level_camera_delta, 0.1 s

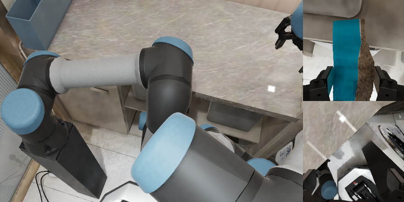R 377 633 456, 0 100 -2, 50 -2 -86, 85. L 103 1271 533, -1 91 41, 99 8 -14, 48. Camera 947, 0 89 46, 100 0 0

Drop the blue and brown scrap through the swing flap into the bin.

L483496498501496502460
